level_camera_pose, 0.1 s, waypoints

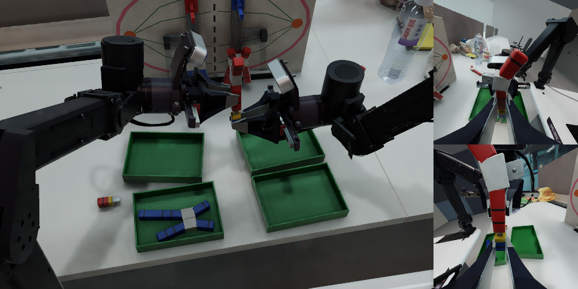R 36 557 476, -99 0 -17, -17 24 96, 15. L 23 503 488, 98 14 15, 18 -25 -95, 16. Camera 715, 0 79 61, 100 0 0
R509639369401500483483524596015 L506626372598514515518475405016

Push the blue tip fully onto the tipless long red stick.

R509637370401501483484525595000 L506626372598514514517475405000
